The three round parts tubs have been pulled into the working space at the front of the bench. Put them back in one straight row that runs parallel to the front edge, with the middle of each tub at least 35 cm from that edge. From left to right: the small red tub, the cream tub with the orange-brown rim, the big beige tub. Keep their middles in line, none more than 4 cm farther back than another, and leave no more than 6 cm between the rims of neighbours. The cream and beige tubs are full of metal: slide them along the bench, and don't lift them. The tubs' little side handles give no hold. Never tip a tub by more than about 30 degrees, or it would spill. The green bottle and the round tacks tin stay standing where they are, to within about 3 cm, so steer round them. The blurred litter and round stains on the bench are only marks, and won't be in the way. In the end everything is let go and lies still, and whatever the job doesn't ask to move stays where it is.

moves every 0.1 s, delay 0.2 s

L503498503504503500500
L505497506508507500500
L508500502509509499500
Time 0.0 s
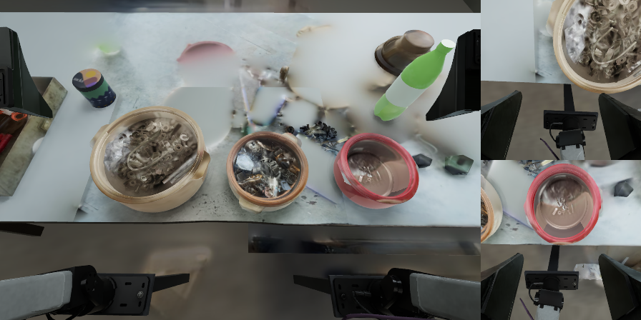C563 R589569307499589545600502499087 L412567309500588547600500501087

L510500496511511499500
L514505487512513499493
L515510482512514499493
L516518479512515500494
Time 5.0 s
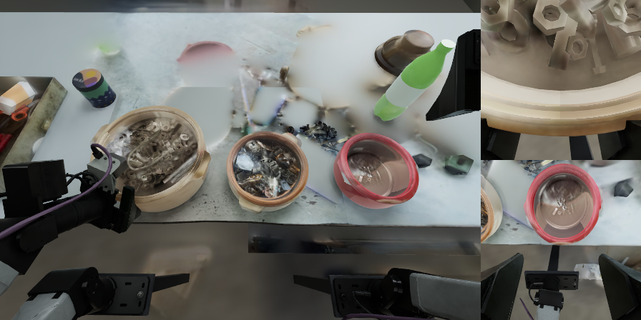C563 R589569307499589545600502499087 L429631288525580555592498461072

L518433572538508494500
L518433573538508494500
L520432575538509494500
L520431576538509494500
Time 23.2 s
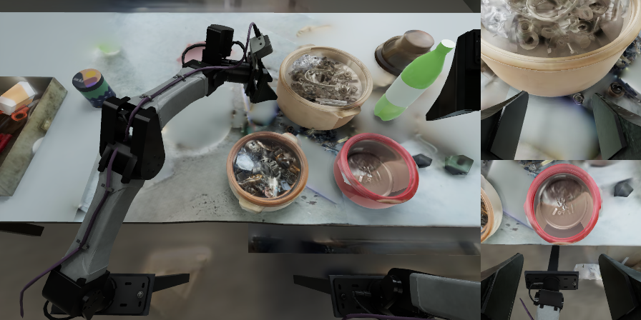C563 R589569307499589545600502499087 L526618374596524511512497401072

L500501505501497500500
L499501505501497500500
L499500505501497500500
L499501505501497500500
L500501505501497500500
L500501505501497500500
L500501505502497500500
R499498508505501498500 L494496505502497501500
R497497516509502496500 L489491504502496501500
R484502520512498496500 L480483501501494503500
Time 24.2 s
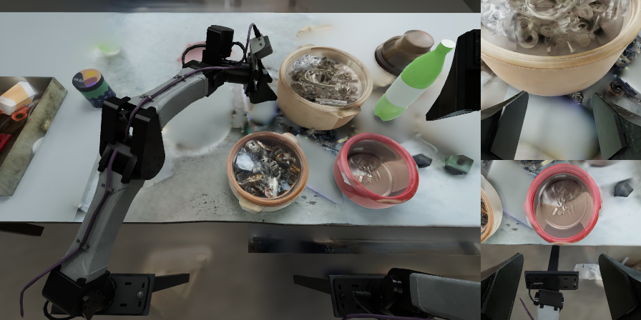C563 R589569308499589546600502499087 L526619374596525511512497401072

R472503520514496496500 L471472499500492504500
R456509514516491497494 L456454498500488505500
R446514511518489499494 L445444496500484507500
R439521504518487500493 L434445490497481508500
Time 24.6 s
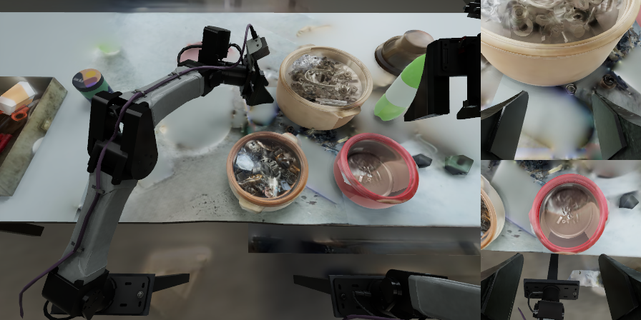C563 R582574311498587549600500506086 L522617371595528512515492401072

R437523501519487502500 L428450486494479509500
R438525496519488504500 L423463482489477511500
R439526491519488506500 L420474480485474512500
R444528484518488508500 L418484476482472513505
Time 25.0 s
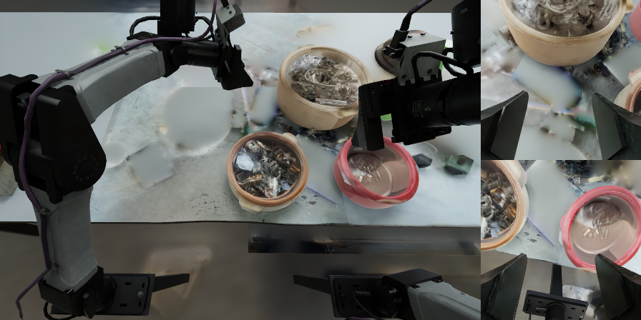C563 R561586307487583554596498527079 L503597366590534527531492405072

R447530480517488509500 L416489472481471513505
R456528478515489509493 L415492467481470514505
R462524479513490509493 L414494464481469514500
R472517484511493509494 L415496458480469515500
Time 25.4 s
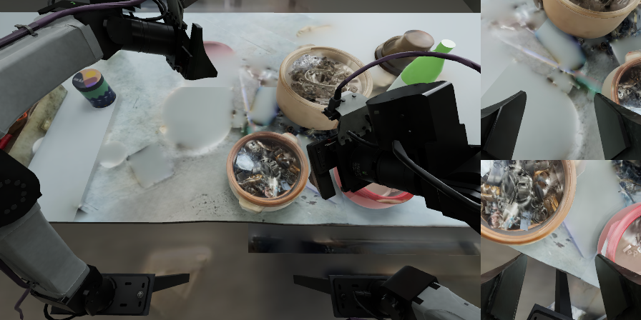C563 R542604294471577556588498548076 L475585359575548545558485420077

R477513487510495509500 L416498454479468515500
R484505494509498508500 L419497450479468515500
R488501498507499507500 L421495446480468515500
R492494504506501506500 L424494440480468515500
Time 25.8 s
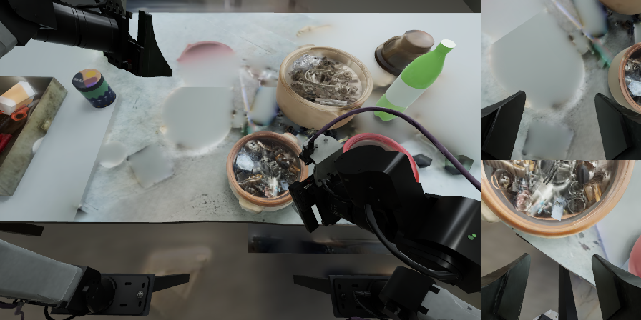C563 R535614285462574555581498558071 L450578347553563556580484443078

R494492505506502505500 L426492437481468516500
R495491505505502504500 L432488435482470515506
R496492505505502504500 L437485434484471515506
R497493505504502504500 L446486438486474513505
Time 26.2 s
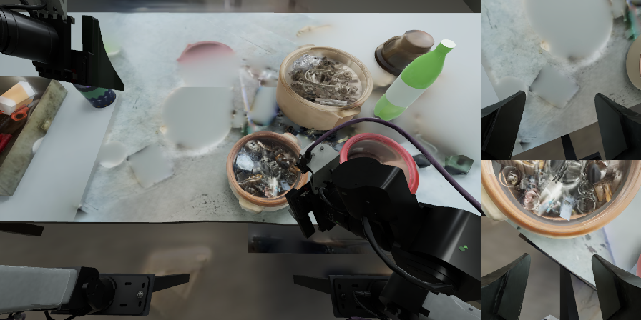C563 R534614285460572556581499559071 L432575333530577557594487468080

R497493505504502504500 L453488442487476512500
R497493505504502504500 L463490453489480510500
R498493504504502504500 L470491461491484509500
R498493504504502504500 L478494472493488507500
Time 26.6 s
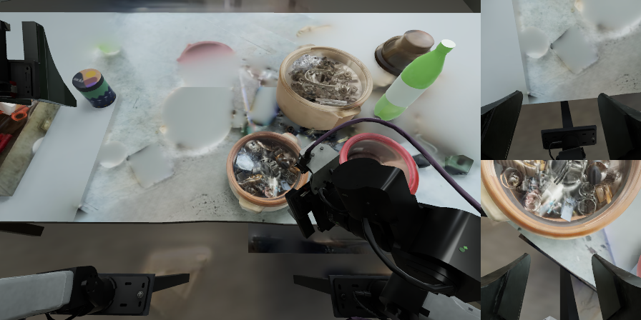C563 R534614285460572557581499559071 L416569315507585552600496494085

R498493504504502503500 L483495479495490506500
R498493505504502503500 L488496486497493504500
R498493505504502503500 L490496490498494504500
R498496502502501502500 L493498498500497503500
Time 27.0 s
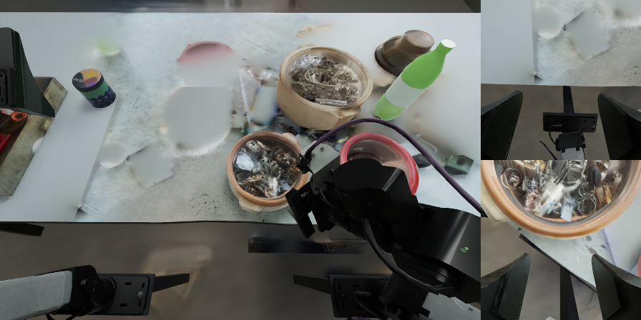C563 R534614285460572557581499559071 L412568309501588547600499501085

R499498500500500500500 L495499505501499502500
L495500505
L495499505
R499498500 L495499505
R499498500 L495499505
R499498500 L494499505
R499498500 L495499505
R499498500 L495499505
R499498500 L495499505
R499498500 L495499505
R500498500 L495499505
R500498501 L495500505
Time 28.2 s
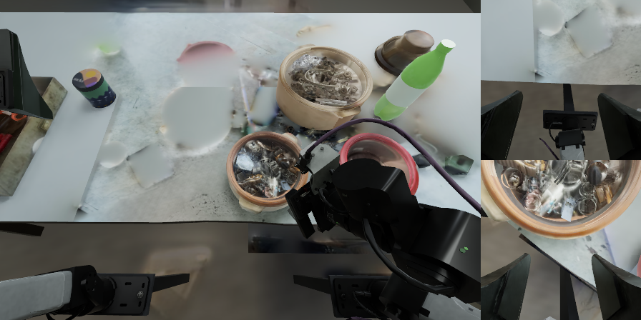C563 R534614285460572557581499559071 L412568308500588547600499501085

R500498501 L496500505
R500498501 L496501504
R500498501 L497501504
R500498501 L497501504
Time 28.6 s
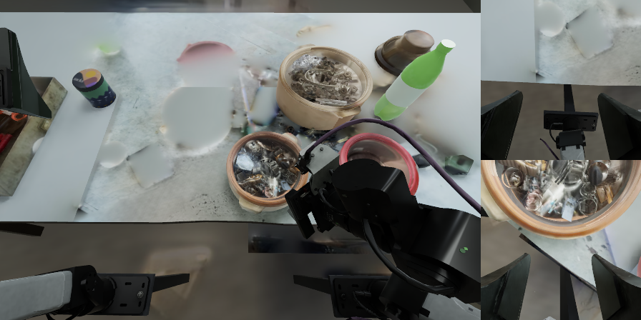C563 R534614285459572557581499559071 L411567309499588548600500502085

R500498501 L497501504
R500498501 L497501504
R500498501 L497501504
R500498501 L497501503
R500498501 L498500502
R500498501
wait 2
